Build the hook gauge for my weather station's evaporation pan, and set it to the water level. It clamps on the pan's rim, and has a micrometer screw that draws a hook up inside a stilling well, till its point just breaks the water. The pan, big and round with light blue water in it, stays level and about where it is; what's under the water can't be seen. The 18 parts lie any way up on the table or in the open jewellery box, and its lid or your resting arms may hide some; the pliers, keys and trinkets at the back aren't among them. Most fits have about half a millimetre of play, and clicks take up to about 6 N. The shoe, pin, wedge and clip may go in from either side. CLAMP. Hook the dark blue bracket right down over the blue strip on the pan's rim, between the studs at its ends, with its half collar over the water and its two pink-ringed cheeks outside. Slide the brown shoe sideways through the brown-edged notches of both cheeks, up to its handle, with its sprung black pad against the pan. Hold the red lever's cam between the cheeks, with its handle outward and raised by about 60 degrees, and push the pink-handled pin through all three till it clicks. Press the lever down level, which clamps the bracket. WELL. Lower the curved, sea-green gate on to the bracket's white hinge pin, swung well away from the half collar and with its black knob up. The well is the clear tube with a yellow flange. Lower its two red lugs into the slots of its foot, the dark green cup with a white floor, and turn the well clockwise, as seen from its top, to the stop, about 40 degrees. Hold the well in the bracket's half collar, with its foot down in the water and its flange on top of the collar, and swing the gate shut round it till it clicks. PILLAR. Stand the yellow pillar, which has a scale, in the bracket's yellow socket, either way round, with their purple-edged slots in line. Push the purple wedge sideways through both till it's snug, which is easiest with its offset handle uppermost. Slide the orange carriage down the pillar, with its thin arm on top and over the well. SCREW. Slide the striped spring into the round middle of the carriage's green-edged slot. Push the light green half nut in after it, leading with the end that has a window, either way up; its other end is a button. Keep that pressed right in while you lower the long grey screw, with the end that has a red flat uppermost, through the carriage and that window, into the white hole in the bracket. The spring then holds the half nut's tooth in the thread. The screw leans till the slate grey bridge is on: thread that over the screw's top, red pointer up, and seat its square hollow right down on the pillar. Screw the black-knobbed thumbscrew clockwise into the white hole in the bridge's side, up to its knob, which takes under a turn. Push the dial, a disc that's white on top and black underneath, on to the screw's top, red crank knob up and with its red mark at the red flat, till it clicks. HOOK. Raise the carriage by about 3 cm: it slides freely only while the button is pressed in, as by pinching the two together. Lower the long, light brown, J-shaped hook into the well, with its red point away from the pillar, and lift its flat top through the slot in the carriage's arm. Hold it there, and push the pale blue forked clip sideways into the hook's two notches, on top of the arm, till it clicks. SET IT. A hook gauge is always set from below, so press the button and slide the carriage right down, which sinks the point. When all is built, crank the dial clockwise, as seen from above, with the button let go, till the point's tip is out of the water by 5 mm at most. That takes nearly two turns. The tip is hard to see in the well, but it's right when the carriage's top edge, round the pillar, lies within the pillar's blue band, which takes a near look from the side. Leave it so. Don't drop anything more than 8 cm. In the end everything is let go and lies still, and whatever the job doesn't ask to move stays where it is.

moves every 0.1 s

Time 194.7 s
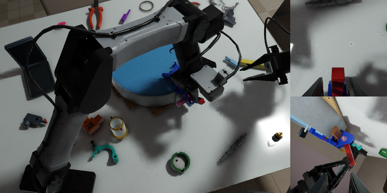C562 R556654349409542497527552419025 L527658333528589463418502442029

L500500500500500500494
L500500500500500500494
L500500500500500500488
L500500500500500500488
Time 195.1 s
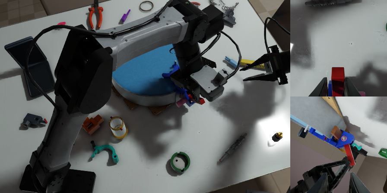C562 R556654349409542497527552419025 L527658333528589463418502442017

L500500500500500500489
L500500500500500500492
L500500500500500500493
L500500500500500500495
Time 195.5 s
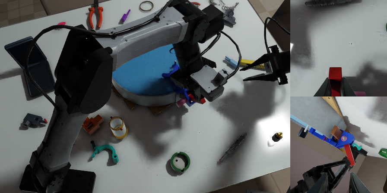C562 R556654349409542497527552419025 L527658333528589463418502442013

L500500500500500500495
L500500500500500500504
hold
hold
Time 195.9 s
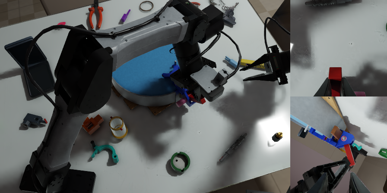C562 R556654349409542497527552419025 L527658333528589463418501442013

hold
L502503497
L505507494
L507511491
L508514489
L510518487
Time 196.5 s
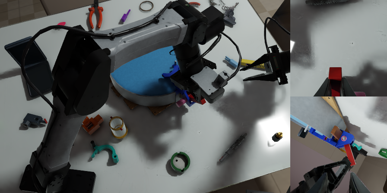C562 R556654349409542497527552419025 L527658332528590466419503441013

L511522485497501500500
L512526484496501500500
L513530483495502500500
L513534482494503500500
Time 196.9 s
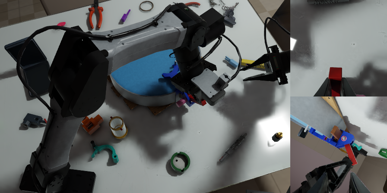C562 R556654349409542497527552419025 L527659332529590468421505439013

L513538482494503501500
L512541483494504501500
L511543484494504501500
L510544486494504501500
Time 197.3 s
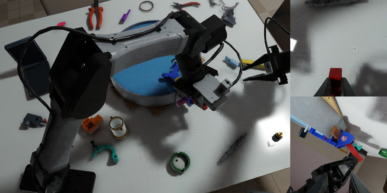C562 R556654349409542497527552419025 L529662330530590468420505440013

L508543489494504501500
L507542491494503502500
L506543491494503502500
L506544492495503502500
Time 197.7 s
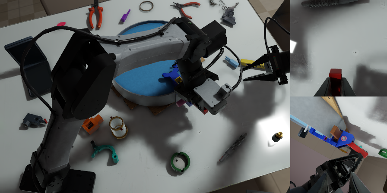C562 R556654349409542497527552419026 L529666328530589467420505440013

L505542494496502502500
L504537495496502502500
L503532495496502502500
L503532495496502502500
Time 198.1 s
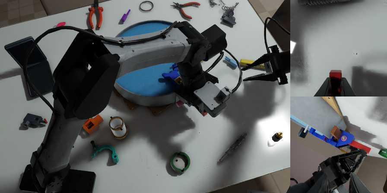C562 R556654349409542497527552419026 L530668328530589467420505441013

L503531495496502502500
L503531495496502502500
L504531495496502502500
L503531496496502502500
L503531495496502502500
L504531495496502502500
L503531495496502502500
L503531496496502502500
L503531496496502502500
L503531496496502502500
L504531495496502502500
L500500500500500500500
hold
hold
L501503501
L501502500
L500501500
L500500500
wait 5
L501508499
L502514498498501501500
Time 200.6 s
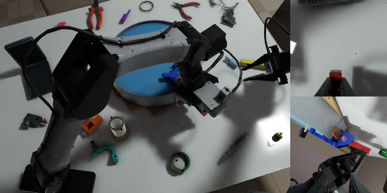C562 R556654349409542497527552419026 L530668328530589467420505441012

L502519498
L502519498
L502522497497501502500
L503525497497502502500
L503528496497502502500
L503531496496502502500
L504534495496502502500
L504536495496502502500
L504536495496502503500
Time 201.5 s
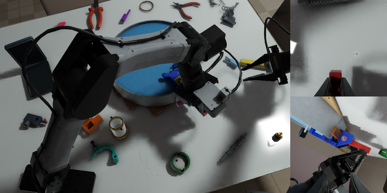C562 R556654349409542497527552419026 L530668328531589467420506441012

L504535495496502503500
L504535495496502503500
L504535495496502503500
L504535495496502503500
L504535495496502503500
L504535495496502503500
L504535495496502503500
L504535495496502503500
L504535495496502503500
L504535495496502503500
L504535495496502503500
L504535495496502503500
L504535495496502503500
L500500500500500500500
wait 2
L501503500
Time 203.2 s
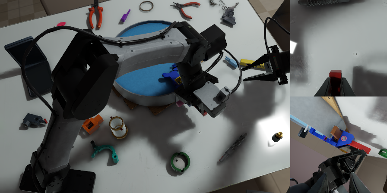C562 R556654349409542497527552419026 L530668328531589467420506441012

L501502500
L500501500
L500500500
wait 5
L500500500500500500514
L500500500500500500513
L499500500500500500508
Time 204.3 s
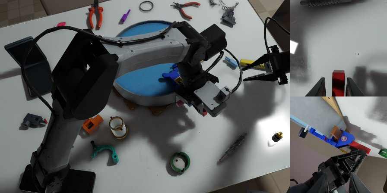C562 R556654349409542497527552419026 L530668328532589467420507441024

L498500499
L498500499
L498500499
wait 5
R501488490504499498500
R502477480508498496500
R502467471512497494500
R503471477513497494500
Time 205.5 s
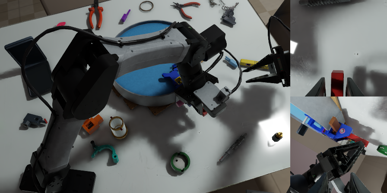C562 R556648345410544499528555422026 L530668328531589467420506441024

R499476473513495492500
R496482465510493490500
R494481460511492488500
R492482457512489485500
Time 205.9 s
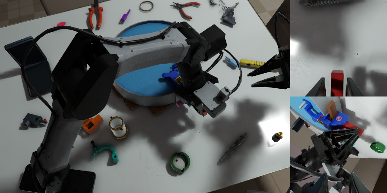C562 R555641336414551500536561429026 L530668328531589467420506441024

R491487453510488484500
R491494458507489485500
R492500457506488483500
R493503454506487480500
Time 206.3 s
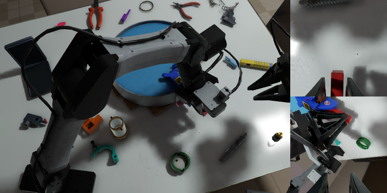C562 R553637326421561498549561438026 L530668328531589467420506441024

R495506453506487477500
R498508455507488476500
R503511460506489475500
R506514465506491474500
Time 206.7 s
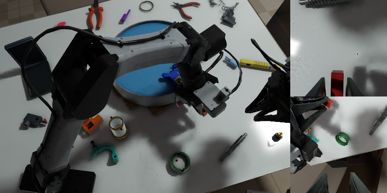C562 R550636311438578493572552453026 L530668328531589467420506441024

R510514470507492473500
R512514474508493473500
R514512482510495474500
R516511486512496474500
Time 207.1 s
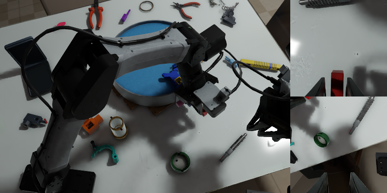C562 R550638304456590495585539465026 L530668328531589467420506441024

R516509492514498475500
R516507497516499475500
R515503503518501477500
R513500507520502478500
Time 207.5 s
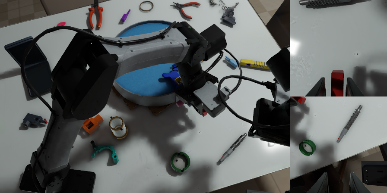C562 R551638301477597509594524477026 L530668328531589467420507441024

R509496511523502481500
R506492514525503484500
R500488517526504487500
R495484519527505490500
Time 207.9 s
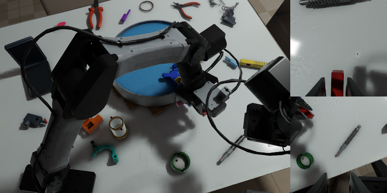C562 R548635304488595530598516486026 L530668328531589467420507441024

R487480520528505494500
R480476521529504497500
R487480518523505498500
R484479515521505500500
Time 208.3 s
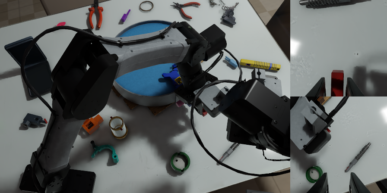C562 R540632306490586549598516492026 L530668328531589467420507441024

R476476513522503503500
R470474512522502504500
R468476509520502505500 L497492503
R465477506518501506500 L493483507
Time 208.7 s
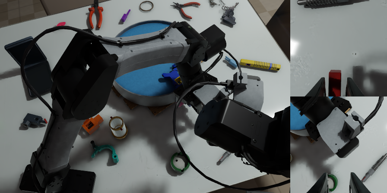C562 R528628307485577562598521498026 L528667327529589466419504441024

R463478503518501506500 L493475510
R476482504514502505500 L499476514502500497500
R475485501513501505500 L504470509504497497500
R470486499513500505500 L506467499504494498500
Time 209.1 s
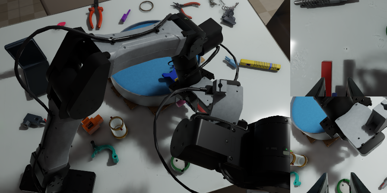C562 R518626306480570568597525503026 L525662328528590466419502441024

R461488495513498505500 L507462492504491500500
R474489498511500503500 L508469495503492499500
R475492497510500503500 L509480498502494499500
R470493495509499504500 L507491502501496500500
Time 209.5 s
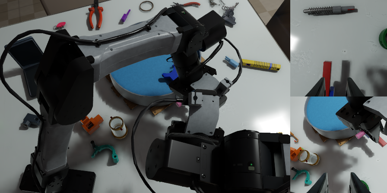C562 R508627304477566571596526508026 L526654326530590469422504437024

R463498491509497503500 L506495503501497500500
R475497494508499502500 L507495504
R476499495507499501500 L508495504
R471501494507498502500 L508495503
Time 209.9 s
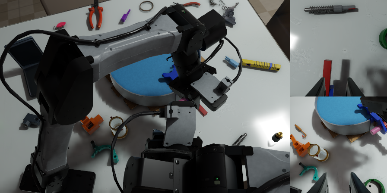C562 R497630300473564572596526513026 L526653326530591470424504436024

R464507491507496501500 L506497502
R476505493507497500500 L503501500
R478507494506497499500 L502503500
R475509494506497499500 L501503500
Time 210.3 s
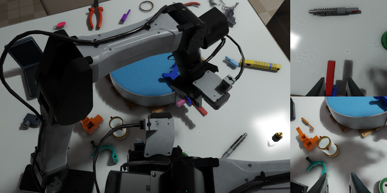C562 R488636297470564571595526517026 L527652327531591471424505435024

R470516492506496497500 L501503500
R479511494506496497500 L500504500
R481512496505496496500 L500503500
R479515496504496497500 L500504500
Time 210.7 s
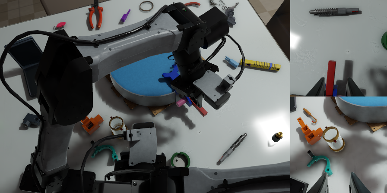C562 R481644296470564571595522521026 L527652327531591471424505435024

R474524494503495495500 L500504500
R482518494503495495500 L500503500
R483519495502495495500 L499502500
R482520497502495496500
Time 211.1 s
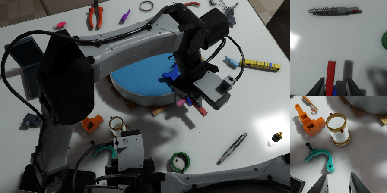C562 R475653295471567569596516524026 L527653327531591471424505435024

R481526498502495495500
R486524499502495495500
R489517499501496496500
R490512500502496497500
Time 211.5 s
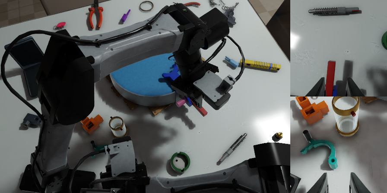C562 R472662294472569566595512528026 L527653327531591471424505435024

R491511500502497497500
R492509501502498498500
R493506502502498498500
R493504503
